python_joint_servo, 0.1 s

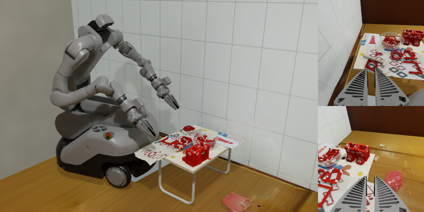R joints -84 -9 -1 -153 37 -66 -40, 420 -236 140, 74 -10 -67, -14 -99 0, 20. L joints 100 65 -14 -144 -70 29 31, 416 222 140, 72 -20 -66, -26 -96 0, 20. Camera 976 -1670 868, -32 88 -34, 94 34 0
right.servo_j([-1.467, -0.164, -0.010, -2.662, 0.653, -1.144, -0.701])
right.gripper.move(0.020)
left.servo_j([1.750, 1.129, -0.252, -2.511, -1.218, 0.507, 0.546])
left.gripper.move(0.020)

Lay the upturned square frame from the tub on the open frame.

finish()
